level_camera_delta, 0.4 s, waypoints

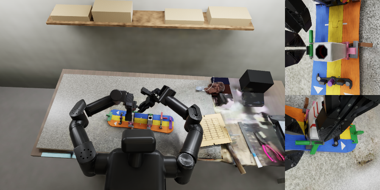R -25 1262 647, -63 76 -16, 7 26 96, 33. L -81 1235 638, 3 97 25, -100 1 10, 5. Camera 1344, 0 85 53, 100 0 0

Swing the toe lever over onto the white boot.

R503498500500501500501 L496500496500499500499
